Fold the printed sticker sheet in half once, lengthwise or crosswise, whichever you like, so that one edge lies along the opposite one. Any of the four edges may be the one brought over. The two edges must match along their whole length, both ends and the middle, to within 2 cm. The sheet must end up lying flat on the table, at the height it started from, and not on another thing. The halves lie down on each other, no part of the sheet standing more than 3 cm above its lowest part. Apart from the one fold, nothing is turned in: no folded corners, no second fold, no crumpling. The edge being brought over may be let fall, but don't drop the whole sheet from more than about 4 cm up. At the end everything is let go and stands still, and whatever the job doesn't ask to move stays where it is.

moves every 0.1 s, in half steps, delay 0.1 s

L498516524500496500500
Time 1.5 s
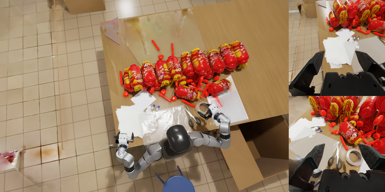C572 R602781316451561562579501562082e632775259 L474780275506558581600497495082e484779213

L497532548500494500500
L503548563496492499492
L504558565490488498492
L510544542490494497494
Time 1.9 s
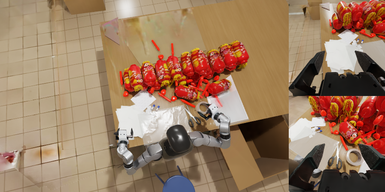C572 R602781316451561562579501562082e632775259 L472784284500556583600498501078e481783219

L511542544492492497494
L506544552494488499495e494500513
L513534545496492497500e496490501
L513536548496488497494
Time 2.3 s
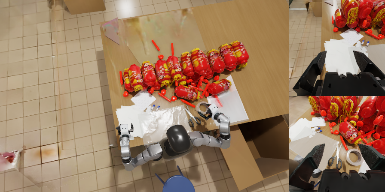C572 R602781316451561562579501562082e632775259 L472792292494560579600498509071e478785224

L511530562502484500494
L512524552502488498500
L515530551500486498494
L516536557500482500495
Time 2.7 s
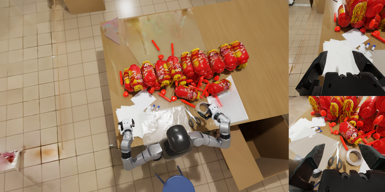C572 R602781316451561562579501562082e632775259 L473798301487562578598498518064e477783225

L515528549500486500500
L517536547498484498495e484484536
L518540553498478498495e484494552
L515528545500482498500
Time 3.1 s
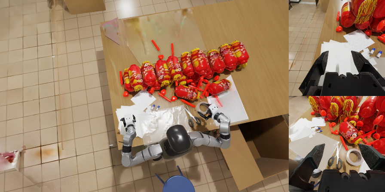C572 R602781316451561562579501562082e632775259 L475804310478562576596499528058e475782231

L518540543496480497494
L517548547494476499494
L523548560496474499493
L520556554493472503495
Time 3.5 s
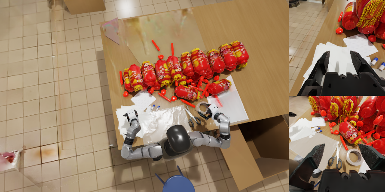C572 R602781316451561562579501562082e632775259 L477808318471562573592497538052e474785241

L516546551493472505493e541566579
L516538551497472506495e549558576
L505518533499482506500
L501510531501484508500
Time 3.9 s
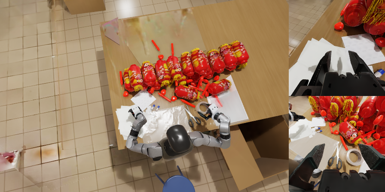C572 R602781316451561562579501562082e632775259 L482820328460566563584499555044e481798256

L507504533503484505500
L515502535504486503500
L510500530504488503494
L508496528505490505494
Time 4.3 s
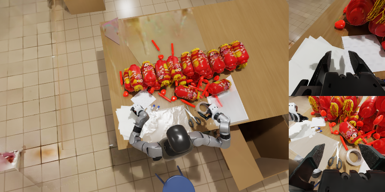C572 R602781316451561562579501562082e632775259 L483824333453567558578502562043e486801262

L510496528506492503500
L509492524506494503500
L507486519506496503500
L507484519506498501500
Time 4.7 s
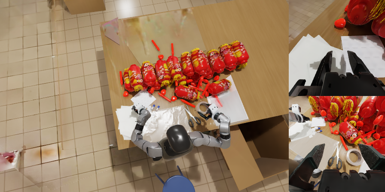C572 R602781316451561562579501562082e632775259 L484826335449567554574503567039e489802266

L509484520508498501500
L511486522508498501500
L511486522508498501500
L509484522506498501500
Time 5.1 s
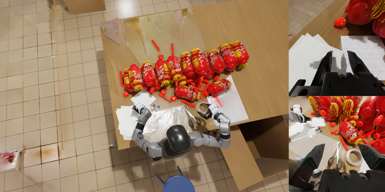C572 R602781316451561562579501562082e632775259 L484828336447567552573504569039e490802267

L507482519506500501500
L508480515508500501500
L506478513508502503500
L508478513508502501500
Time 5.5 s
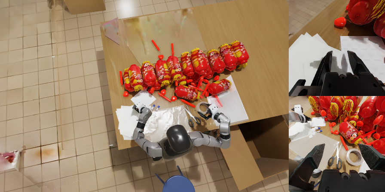C572 R602781316451561562579501562082e632775259 L484828337446567551571504570039e491802269

L508480513508504501500
L508478513508504501500
L508478513508504501500
L508480513508504501500
L508480513508504501500
L508480513508504501500
L508480513508502501500
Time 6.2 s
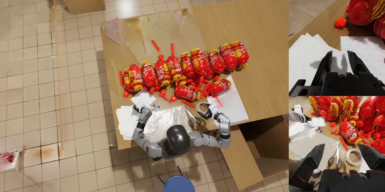C572 R602781316451561562579501562082e632775259 L484828337445566551571505570038e492802269

L508480513508502499500
L508480513506504499500
L508480513506504499500
L508480511506504501500
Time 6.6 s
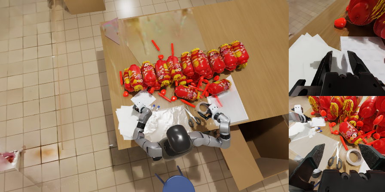C572 R602781316451561562579501562082e632775259 L484828337445566551571505571038e492802269

L508478513508502501500
L508478513508504499500
L508478513508504499500
L508478513508504499500
L508478513508504499500
L508478513508504499500
L508478513506504499500
L510478514506504499500
L508478513508504499500
L508478513508502501500
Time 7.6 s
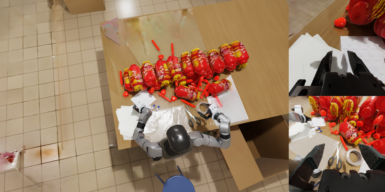C572 R602781316451561562579501562082e632775259 L484828337445566551571505570038e492802269

L508478513508502501500
L508478513508502501500
L506478513508504501500
L508478513508504499500
L508482511506504499500
L507484509506502499500
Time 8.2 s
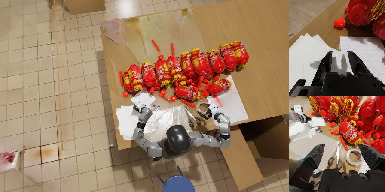C572 R602781316451561562579501562082e632775259 L485828338445566552571504570038e492802269

L507484509506502501500
L506484511506502501500
L507484509506504501500
L505486509
L505484509
L505486509
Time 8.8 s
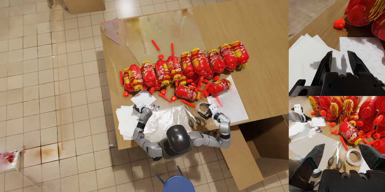C572 R602781316451561562579501562082e632775259 L485827338445565552571504570038e492802269

L505486509
L505488509
L505486509
L505486509
L505486507
L505486507
L505486509
L505488509
L505488509
L503488507
L505488507
L505486507
L505488507
L505488509
L505488509
L505488507
L505488507
L505486507
L505488509
L505488509
L505488509
L505488507
L505488507
L505488507
L503488507
L503488507
L503488507
L503488507
L503488507
L503492505
L502496502
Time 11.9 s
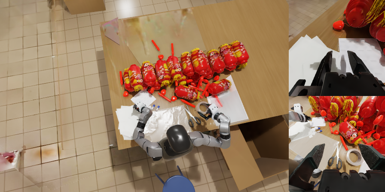C572 R602781316451561562579501562082e632775259 L485826338445565553572503570038e492802269

hold
hold
L502504502
L502508502
L502512502
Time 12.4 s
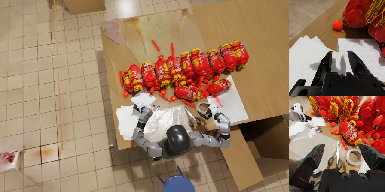C572 R602781316451561562579501562082e632775259 L485826339446564554572503569038e492802269

L502512500
L504514499
L504516499
L504518499
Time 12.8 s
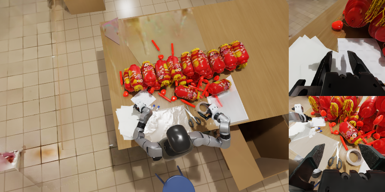C572 R602781316451561562579501562082e632775259 L486827339446564555572502569038e492802269

L502514498
L502514498
L502516500
L502520500
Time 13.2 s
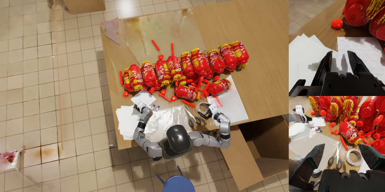C572 R602781316451561562579501562082e632775259 L486829339446564555572502569038e493803269

L502516498
L502514498
L504516499
L504518499
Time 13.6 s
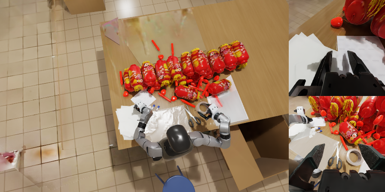C572 R602781316451561562579501562082e632775259 L486830340446564555572502569038e493803269

L502514498
L502514498
L502516498
L502518498
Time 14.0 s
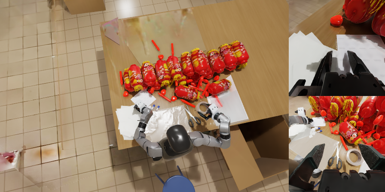C572 R602781316451561562579501562082e632775259 L486832340446564554572502569038e494804269

L502518498
L503520496
L503520496
L500518498
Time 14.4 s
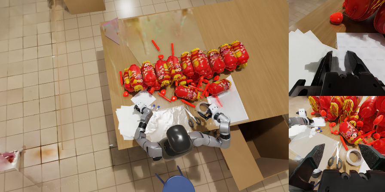C572 R602781316451561562579501562082e632775259 L487834340446564554572502569038e494805269

L502518498
L503522496
L500500500500500500500
L500500500
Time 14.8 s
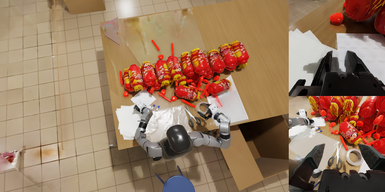C572 R602781316451561562579501562082e632775259 L486835340445562555572501570038e495805269

hold
hold
L502498500
L502494498
L500494498500500500462
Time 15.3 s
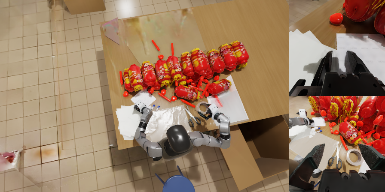C572 R602781316451561562579501562082e632775259 L486835340445563555572502569038e495805269

L500496500502500500462
L500500500500498500476
L500500500500498500494
L500500500500498500493
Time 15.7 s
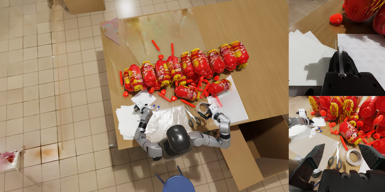C572 R602781316451561562579501562082e632775259 L486834340445563555572502569008e494804269

L500500500500500500493
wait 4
L500482500
L500466500
L500454500
L500454498
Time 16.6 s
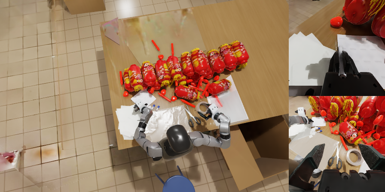C572 R602781316451561562579501562082e632775259 L486831340445563555572502569008e494803269

L495444495
L489436492
L485428492
L485430492
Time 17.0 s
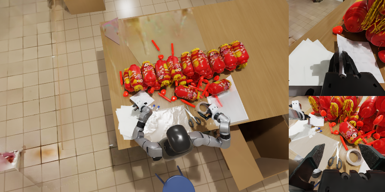C572 R602781316451561562579501562082e632775259 L484820340444562555572502570007e491801270

L493454493e495490505
L499480496e504500503
hold
L496500497
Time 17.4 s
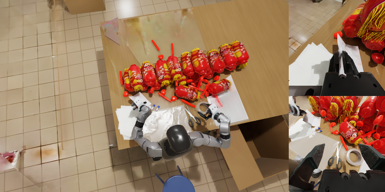C572 R602781316451561562579501562082e632775259 L483813339446563556572501569007e489798272

L498502498
hold
hold
hold
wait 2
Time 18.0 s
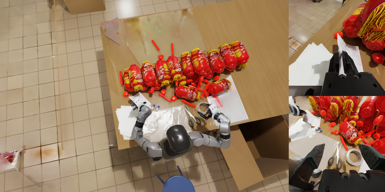C572 R602781316451561562579501562082e632775259 L483813339445563555572501569007e490798272

hold
L521506519
L543510539498502498494
L555518553496504497494
L552522555
L547534550496502501494
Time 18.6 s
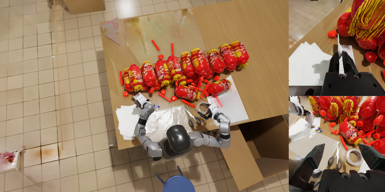C572 R602781316451561562579501562082e632775259 L491814345448564556573500568007e495798277

L542540545
L522528528
L517528523499502504494
L515530521
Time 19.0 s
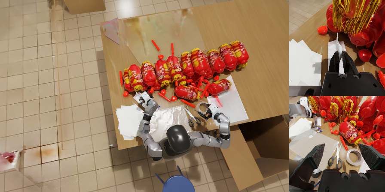C572 R602781316451561562579501562082e632775259 L497821352448565555574502568007e502796282

L517528521
L512524516
L508520513
L508520511
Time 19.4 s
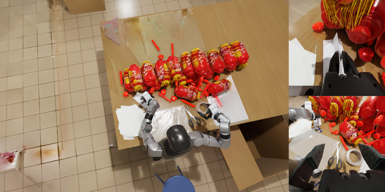C572 R602781316451561562579501562082e632775259 L500826355448565555574502567007e506796284

L503514507
L499512504
L503508507502504502494
L505510507
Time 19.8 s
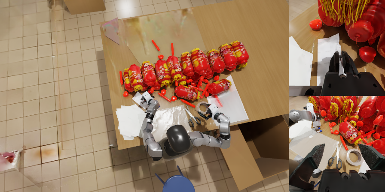C572 R602781316451561562579501562082e632775259 L500829355448565555574502567007e507796284

L505510507
L507510505
L505510505
L505504505
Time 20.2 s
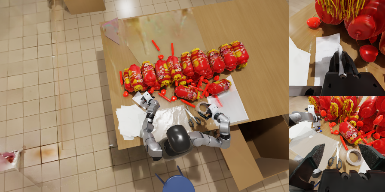C572 R602781316451561562579501562082e632775259 L501831356449566555575502567007e508797284

L503500505
L503496505
L503496505
L503496505
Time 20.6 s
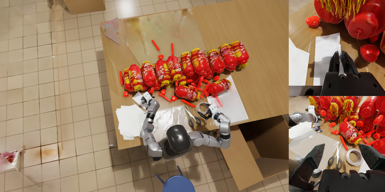C572 R602781316451561562579501562082e632775259 L501832356448566555574502567007e509797284

L503496505
L503494505
L503494505
L503494505
L503494505
L503494505
L503496505
L503496505
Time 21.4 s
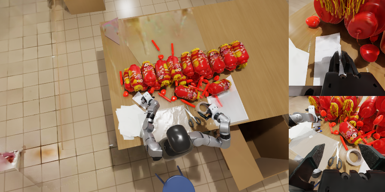C572 R602781316451561562579501562082e632775259 L501832356448565556575502566007e509797284

L502496502
L502496502
L502496502
L500496502
L500496502
L502496502
L500496502
L500496502
L502496502
L500496502
L500496502
L502496502
L500496502502502500522
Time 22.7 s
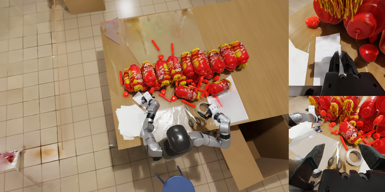C572 R602781316451561562579501562082e632775259 L501832356448565556575502566007e509797285

L500496502502502500522
L502498502502502500517
hold
hold
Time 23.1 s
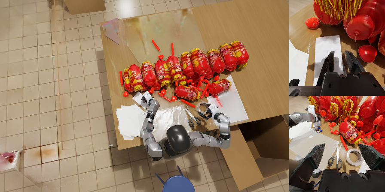C572 R602781316451561562579501562082e632775259 L501831356449564557575502566027e509796284

hold
hold
L496466475
L489430452500502502500
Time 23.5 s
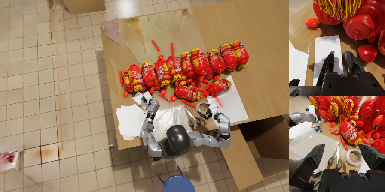C572 R602781316451561562579501562082e632775259 L501831356448564557575502566028e507797283

L474412431502510500500
L467414426506518499500
L467436438506518499500
L484450459507516497500
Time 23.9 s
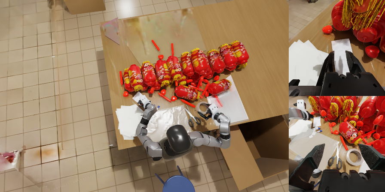C572 R602781316451561562579501562082e632775259 L494820344448563558577504563028e496800276

L492468474503510496500
L485478478500506498500e487504482
L487484482e490504484
L486486484
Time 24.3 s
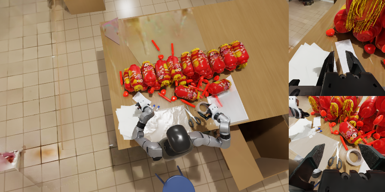C572 R602781316451561562579501562082e632775259 L492814339453562563581503558028e491800271

L488488488502502498500
L488490488
L490490488
L492490489
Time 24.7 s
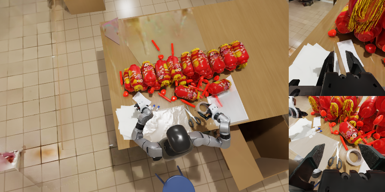C572 R602781316451561562579501562082e632775259 L490812337454562564582502557028e489800269

L490492488500502498500
L489496492
L493498495
hold
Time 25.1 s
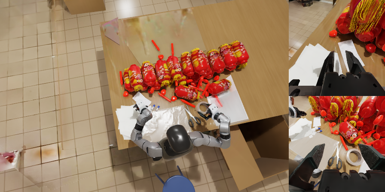C572 R602781316451561562579501562082e632775259 L489811336455561565583502556028e488800268

L496498497
L496498497
L496498497
L496498497
L494498499
L496498499
L494498499
L494500497
L494498497
L494498497
L494498497
L494498499
L494498499
L496500497
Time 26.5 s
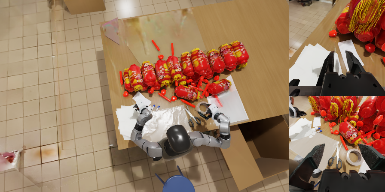C572 R602781316451561562579501562082e632775259 L489811336455562565583502556028e488800268

L496500497
hold
hold
hold
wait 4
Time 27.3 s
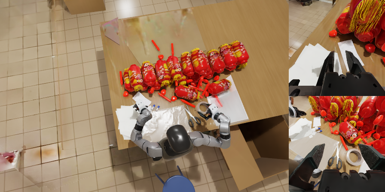C572 R602781316451561562579501562082e632775259 L489811336455562565583501556028e488800267

hold
hold
hold
hold
